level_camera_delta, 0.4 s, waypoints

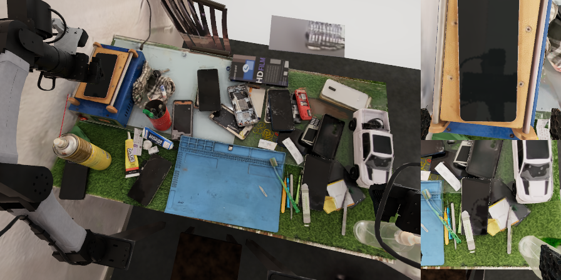R 364 448 20, 9 89 44, 98 1 -22, 94. L -349 550 358, 3 94 34, 99 2 -13, 93. Camera 746, 0 96 29, 100 0 0

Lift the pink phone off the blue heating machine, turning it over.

R500500500 L499508502499501499501
